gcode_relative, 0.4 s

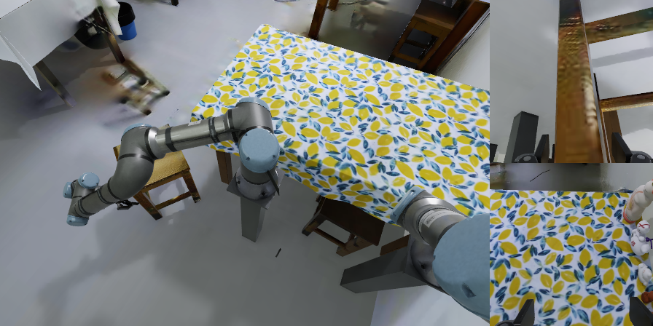R 370 -226 1163, 50 -1 -87, 2 -100 3, 87. L -184 903 301, 45 -55 -71, 77 63 0, 61. Camera -374 164 1557, 44 22 -87, 45 -89 0

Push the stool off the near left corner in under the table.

T1 G91 G1 X0.0 Y0.0 Z0.0 A0.0 B0.0 C0.0 S87.5
T2 G91 G1 X1.1 Y-0.2 Z0.2 A0.0 B0.0 C0.0 S62.2
